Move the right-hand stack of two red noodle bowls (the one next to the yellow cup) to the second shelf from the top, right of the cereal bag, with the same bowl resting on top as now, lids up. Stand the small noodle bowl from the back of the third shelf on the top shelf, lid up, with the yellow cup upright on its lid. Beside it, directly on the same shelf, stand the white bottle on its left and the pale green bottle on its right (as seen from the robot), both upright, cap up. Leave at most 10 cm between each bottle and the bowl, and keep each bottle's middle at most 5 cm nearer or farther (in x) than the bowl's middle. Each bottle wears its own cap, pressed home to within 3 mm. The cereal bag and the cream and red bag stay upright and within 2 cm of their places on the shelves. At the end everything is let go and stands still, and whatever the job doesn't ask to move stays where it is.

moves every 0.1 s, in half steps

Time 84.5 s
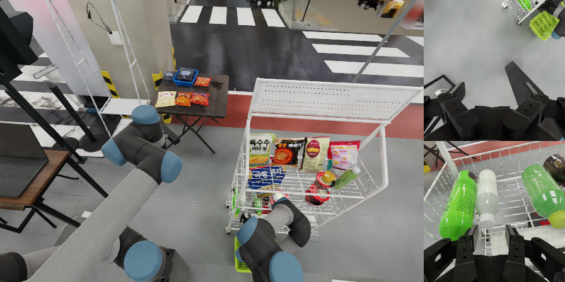C549 R575850361499556583597520488039 L450664354501600500569499427085

R497506542507496522500
R496506541507496522500
R497506539505496521500
R498504530506498516500
R499508526504498512500
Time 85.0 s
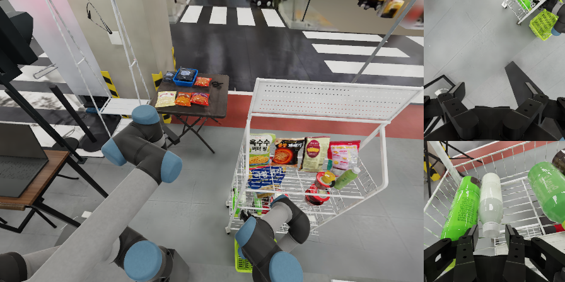C549 R574851367492553585595531490039 L450664354501600500569499427085

R500510524503500510500
R500512522503500507500
R500512517
R501512516
R501512513
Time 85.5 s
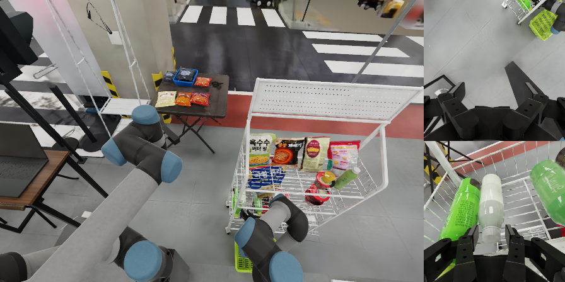C549 R574852370490551585594534490039 L450664354501600500569499427085

R499514512
R499514509
R497514508
R501512506
R503508502
